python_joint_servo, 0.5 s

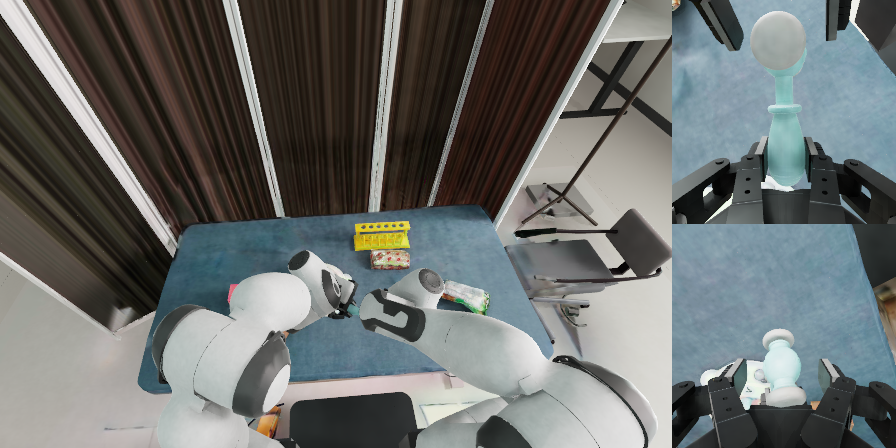R joints 16 -21 6 -166 44 157 58, 363 -103 161, 18 32 -93, -86 51 0, 62. L joints -25 4 -5 -144 -49 151 91, 410 -24 122, -2 -42 -91, -85 49 -21, 29. Camera -84 22 1152, 64 -1 -76, -6 -100 -3
right.servo_j([0.273, -0.359, 0.105, -2.903, 0.761, 2.748, 1.019])
right.gripper.move(0.062)
left.servo_j([-0.429, 0.078, -0.083, -2.509, -0.862, 2.628, 1.588])
left.gripper.move(0.029)

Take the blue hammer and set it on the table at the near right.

right.servo_j([0.315, -0.297, 0.091, -2.888, 0.834, 2.802, 0.962])
left.gripper.move(0.004)
